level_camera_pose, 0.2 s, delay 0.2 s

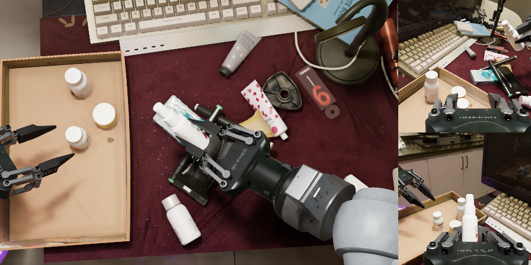R -16 841 154, -73 46 50, 56 -1 83, 27. L -205 891 146, 75 51 42, 57 -17 -80, 52. Camera 1000, 0 98 18, 100 0 0
R496710288427546550556499583027 L449723287575551542557483420052

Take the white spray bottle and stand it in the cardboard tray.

R496710288427546550557499582000 L470706284582548531557437447052
